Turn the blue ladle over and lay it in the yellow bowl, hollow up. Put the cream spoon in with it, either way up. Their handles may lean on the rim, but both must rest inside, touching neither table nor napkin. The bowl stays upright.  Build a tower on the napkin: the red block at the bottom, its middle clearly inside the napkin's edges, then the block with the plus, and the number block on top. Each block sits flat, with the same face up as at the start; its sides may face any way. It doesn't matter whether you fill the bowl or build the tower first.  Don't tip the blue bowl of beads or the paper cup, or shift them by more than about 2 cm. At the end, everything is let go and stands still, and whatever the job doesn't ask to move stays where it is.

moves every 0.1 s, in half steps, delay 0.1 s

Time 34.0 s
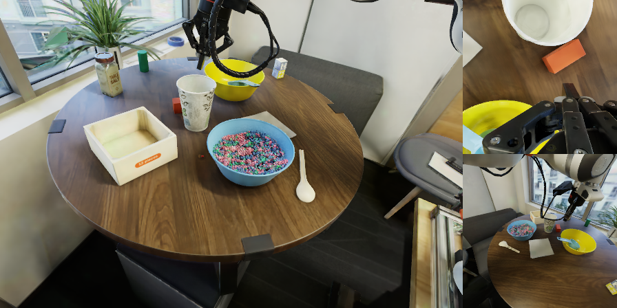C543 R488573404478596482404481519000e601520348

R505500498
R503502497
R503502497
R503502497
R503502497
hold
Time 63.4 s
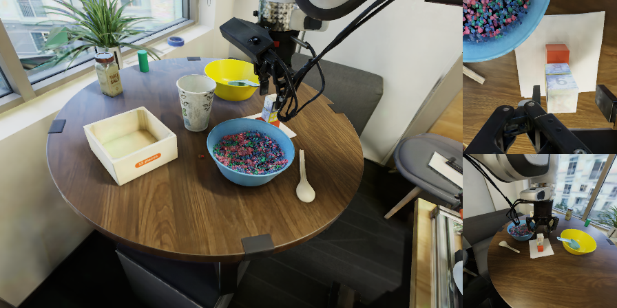C543 R533575382511599505450501586061e628484321

R523422479467466507500
R528436478462462509500
R533454474461458513478
R537466471460458515478
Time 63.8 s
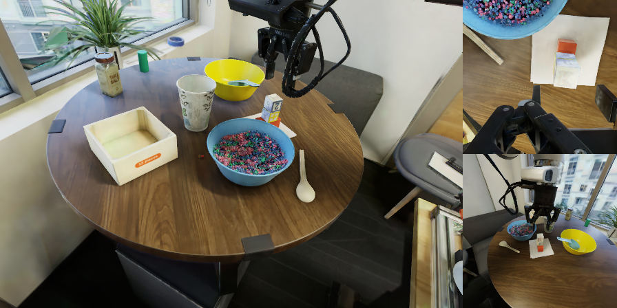C543 R535566380508599493437511577059e630483321

R542478465459456518481
R543484461460456521491
R545494455461458524500
R548504452461458524500
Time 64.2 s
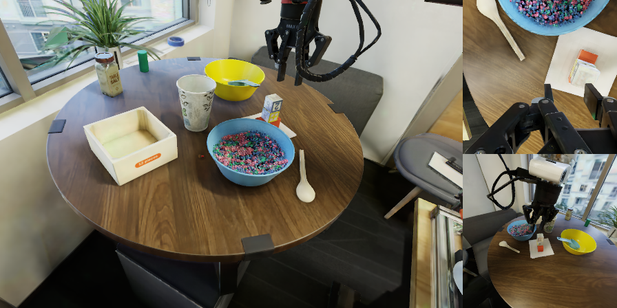C543 R540564377504597475422518560040e632483322

R552516447462460526500
R554524444464460527500
R552532443465462529500
R551536440464464531500
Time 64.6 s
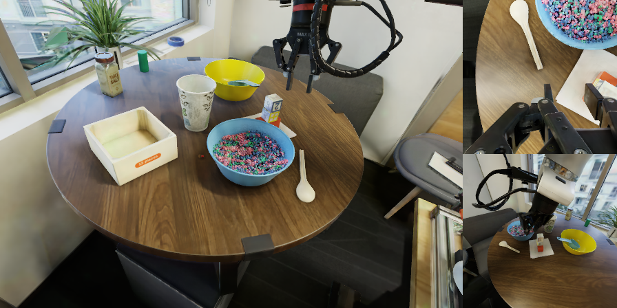C543 R546569371500590456409517537040e634483323

R544540442466466534500
R538538446469470531500
R531532454474476529500
R524528460481482523500
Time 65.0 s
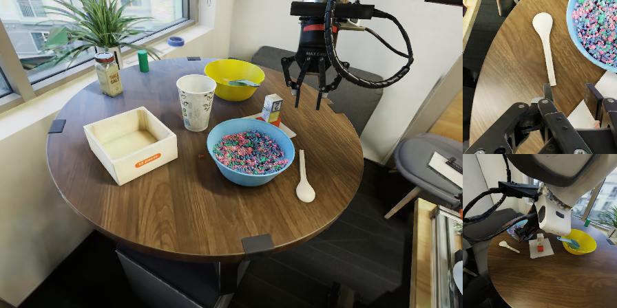C543 R549575365496583444403510522040e635482324

R517524468485488518500
R511522472488492515500
R509520478491494513500
R507518481491494512500
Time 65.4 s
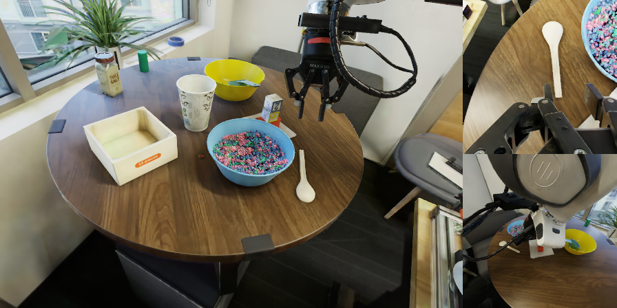C543 R551578362495579439401505515040e635483324

R506518483493496512500
R506518485494496510500
R505518487494498510500
R504512491496500509500
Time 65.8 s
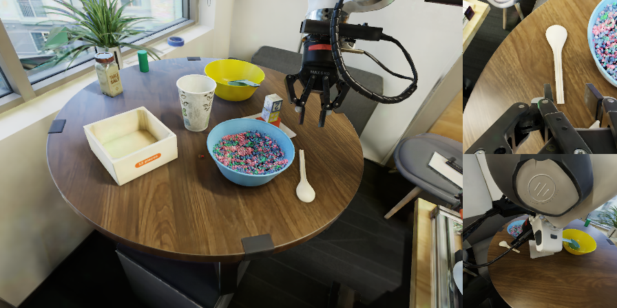C543 R551580360495577437401503512040e635483325

R502508494497502507500
R501506496500502506500
R501504496500502506500
R501504496500502506500
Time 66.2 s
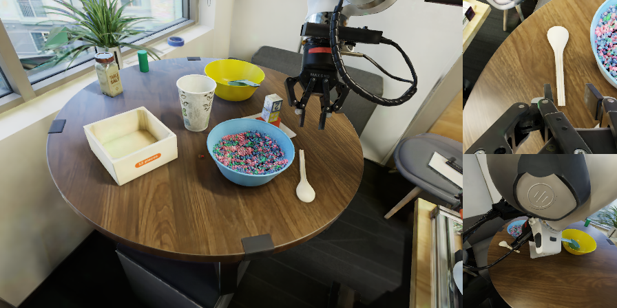C543 R551581360494577436401502511040e635483325

R501504496498502506500
R503500497
R501498496
R501496496
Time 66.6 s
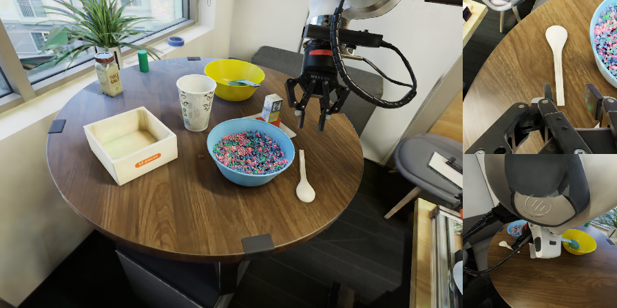C543 R552582360492576435401500512040e635483325

R501494496
R501496496
hold
hold
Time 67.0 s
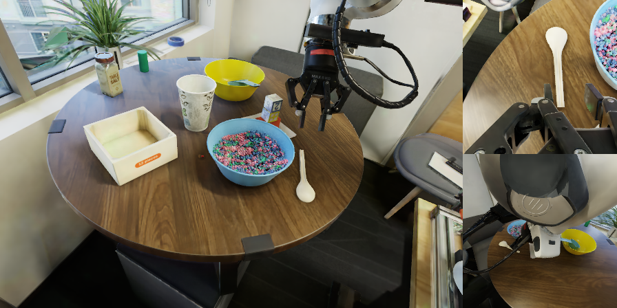C543 R552581359492576436401500512040e635483325

hold
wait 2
R502518494
R507534488
R505556476
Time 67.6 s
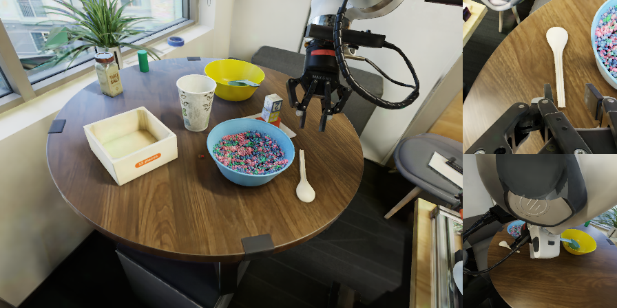C543 R552584358492576436401500513040e635482325

R501570468
R494572470
R487568473
R483556483
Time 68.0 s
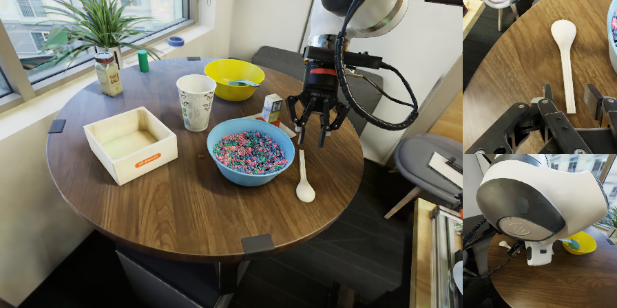C543 R553592355492576436401500513040e635483325

R482546491
R484530496
R487520499
R489512500
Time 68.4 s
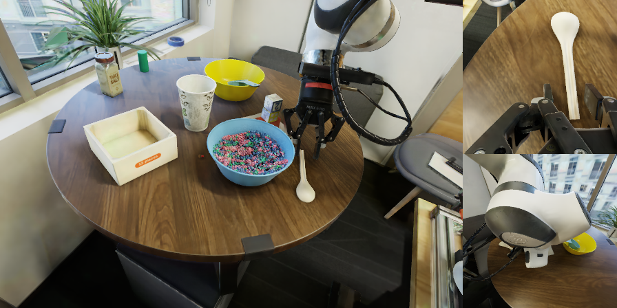C543 R552597353492576436401500513040e633484326

R489508500
R489506500
R489506500
R491506501500500500461
R492504503500500500461
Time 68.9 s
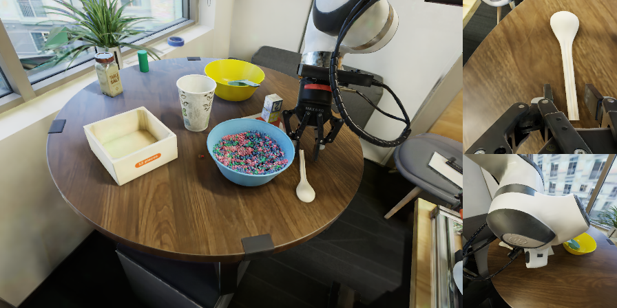C543 R551598353492576436401500513033e632484326

R494502504500500500463
R496500505500500500473
R498500506500500500482
R499500504500500500491
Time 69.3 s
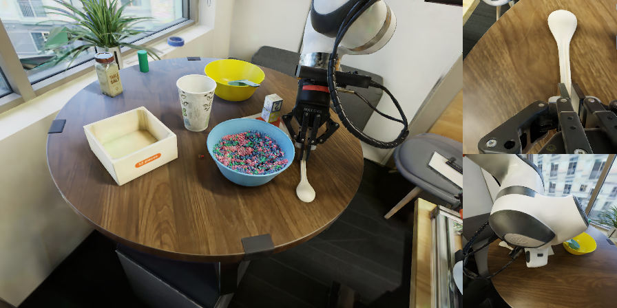C543 R551598353492576436401500513009e632484326

R499500502500500500491
R502500501500500500491
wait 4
R507472498
R510446497
R516402504
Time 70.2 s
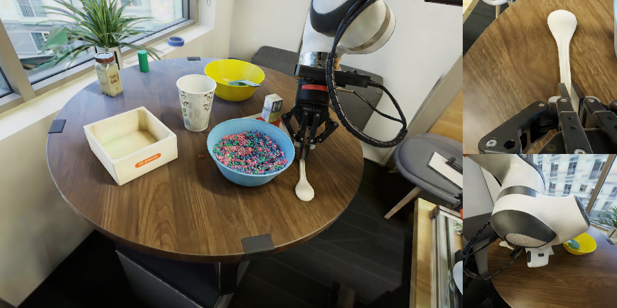C543 R550597354491576436401499513009e633484326

R520366510
R514344529505508493491
R511340545509516488491
R500358566514528480491
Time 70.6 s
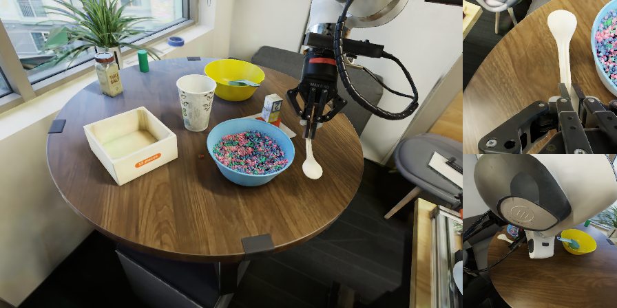C543 R550576359488577437401499516009e637482323

R490376582518536475491
R485406589518538475491
R481428587516536476491
R483444583513534477491
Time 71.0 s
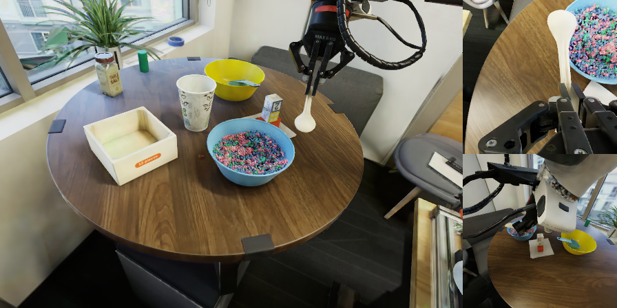C543 R547562369485583446405503532009e638481322

R481458589510534478491
R479468593510534478491
R478472596510534480491
R485480572506524483491
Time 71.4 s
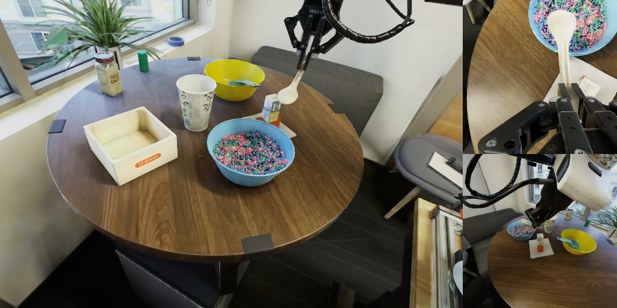C543 R542556383482587455413507549009e635483326

R486482574506524485491
R488484581508528484491
R486482593510532485491
R483486601510536485491
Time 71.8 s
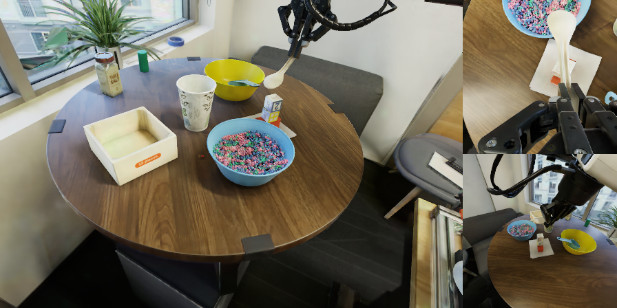C543 R540554394480590461420509560009e632486331

R479490605512538485491
R478494607511538487491
R475500610513538488491
R474504612512540490491
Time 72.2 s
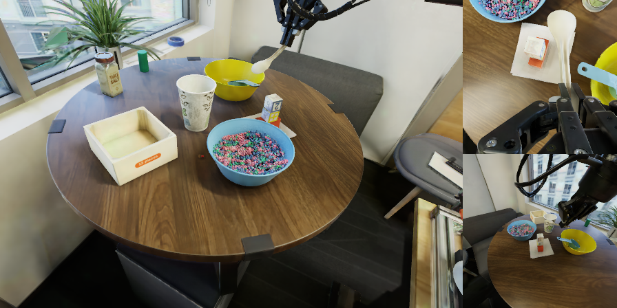C543 R537553408479593469432509573009e627490336

R474506606512538490491
R474510606512540492491
R474512606514544492491
R479510595511538494491
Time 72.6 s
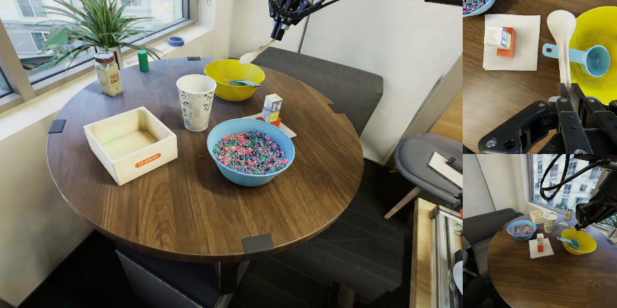C543 R533555419477594477445507583009e623494341

R479514588511540494491
R481516583512540496491
R482516575512540496491
R485518561510530495491
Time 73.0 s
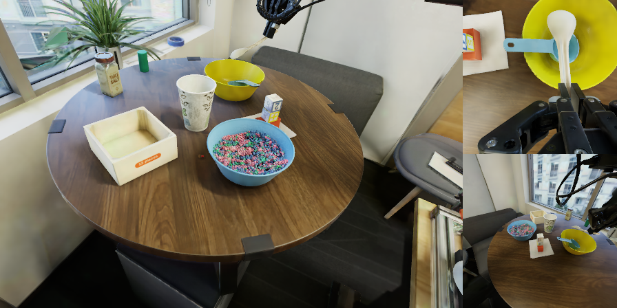C543 R530559431474596487462503592009e620499345

R488518549506522496491
R491516541505516498491
R493514536505512498491
R496512533503510497491
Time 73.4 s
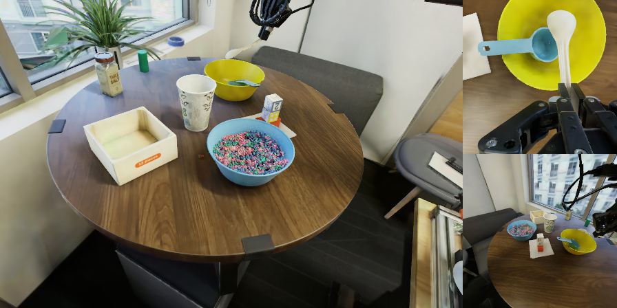C543 R528562435474596489466501594009e618502346

R496510528503510497491
R497508529503510497491
R497508529503510499491
R498506527503510499491
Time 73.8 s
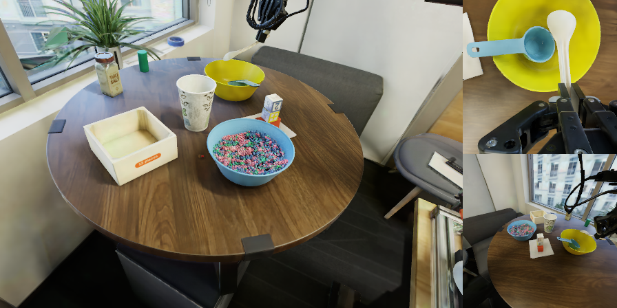C543 R527564437474596490468501595009e617504348

R500504523503508499491
R502500518503508499491
R502496516503508499491
R505494515503508499491
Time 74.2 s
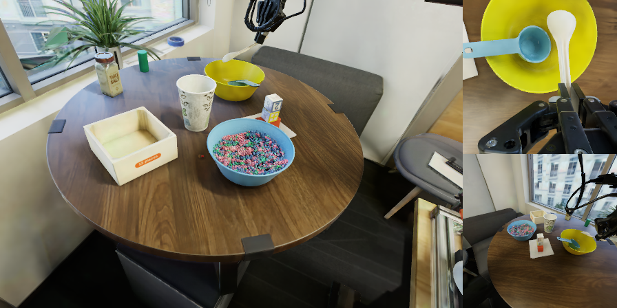C543 R527565438474596491468501595009e616505349

R505494515503508499491
R506494513503506499491
R505496510
R503498508
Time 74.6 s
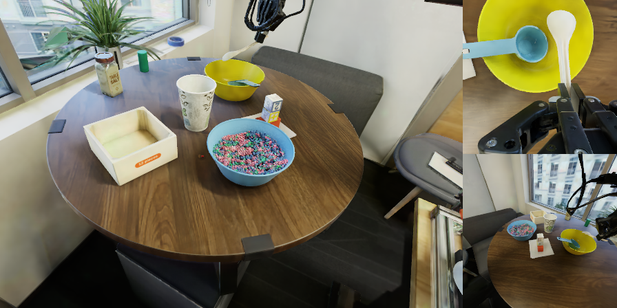C543 R527564439475596492471500596009e616505349

R502500505
hold
hold
hold
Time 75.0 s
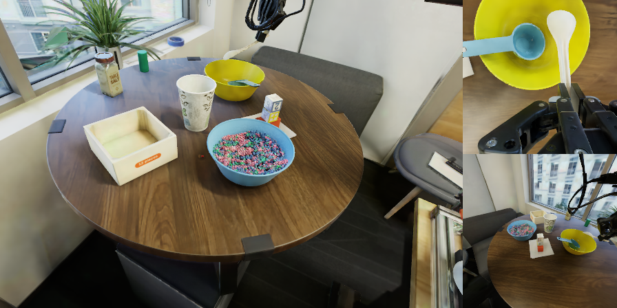C543 R527564440475596493471500596009e616505349

hold
hold
hold
hold
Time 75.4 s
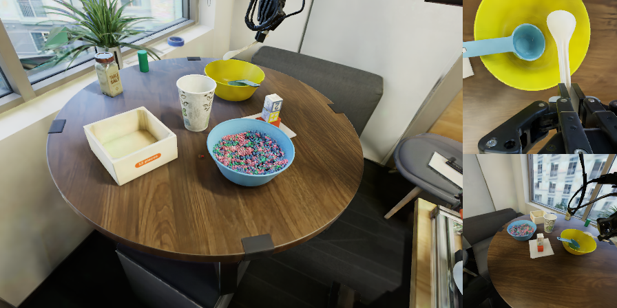C543 R527564440475596493471500596009e616505349

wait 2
R502520501
R501540503
R502560501
R503566497
R505562493497498501491
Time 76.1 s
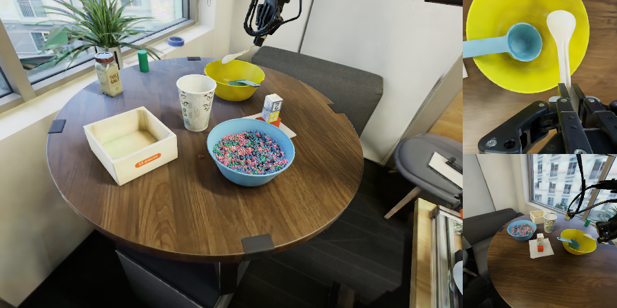C543 R526572442475596493473499596009e616506350

R508544490
R509534488
R507526488
R507524488
